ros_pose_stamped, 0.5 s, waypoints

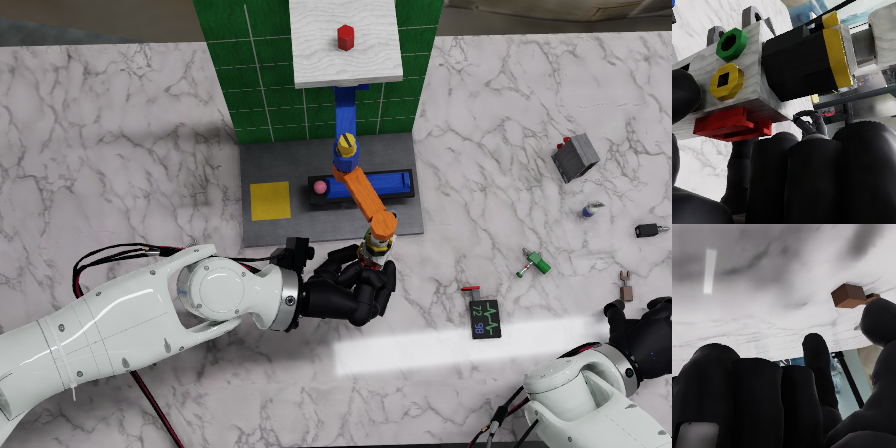R 352 -490 39, 76 -4 -65, 5 100 0, 34, tips -20 -133 199, -7 -172 193, -30 -137 94, -13 -136 82, 2 -128 80. L 406 -80 165, 81 -37 -45, -42 -91 -1, 33, tips -36 144 188, -25 178 183, -29 139 86, -18 136 76, 1 130 70. Camera 165 -24 1124, 29 0 -96, -2 -100 0
right_pose: {position: {x: 0.3523, y: -0.4902, z: 0.0390}, orientation: {x: 0.026, y: 0.907, z: -0.009, w: 0.420}}
right_gripper: {position: 0.0336}
right_thumb: {thumb_x: -0.0196, thumb_y: -0.1334, thumb_z: 0.1994}
right_index: {index_x: -0.0071, index_y: -0.1719, index_z: 0.1929}
right_middle: {middle_x: -0.0297, middle_y: -0.1375, middle_z: 0.0945}
right_ring: {ring_x: -0.0133, ring_y: -0.1362, ring_z: 0.0825}
right_little: {little_x: 0.0019, little_y: -0.1284, little_z: 0.0802}
left_pose: {position: {x: 0.4065, y: -0.0796, z: 0.1652}, orientation: {x: 0.832, y: -0.188, z: 0.511, w: 0.108}}
left_gripper: {position: 0.0333}
left_thumb: {thumb_x: -0.0356, thumb_y: 0.1441, thumb_z: 0.1881}
left_index: {index_x: -0.0248, index_y: 0.1779, index_z: 0.1832}
left_middle: {middle_x: -0.0289, middle_y: 0.1388, middle_z: 0.0855}
left_ring: {ring_x: -0.0179, ring_y: 0.1357, ring_z: 0.0756}
left_little: {little_x: 0.0010, little_y: 0.1302, little_z: 0.0696}

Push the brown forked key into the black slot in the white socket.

right_pose: {position: {x: 0.3522, y: -0.4901, z: 0.0388}, orientation: {x: 0.026, y: 0.907, z: -0.010, w: 0.420}}
right_gripper: {position: 0.0324}
right_thumb: {thumb_x: -0.0196, thumb_y: -0.1332, thumb_z: 0.1995}
right_index: {index_x: -0.0072, index_y: -0.1719, index_z: 0.1930}
left_pose: {position: {x: 0.4057, y: -0.0807, z: 0.1663}, orientation: {x: 0.836, y: -0.164, z: 0.515, w: 0.093}}
left_gripper: {position: 0.0000}
left_thumb: {thumb_x: -0.0359, thumb_y: 0.1443, thumb_z: 0.1880}
left_index: {index_x: -0.0249, index_y: 0.1780, index_z: 0.1832}
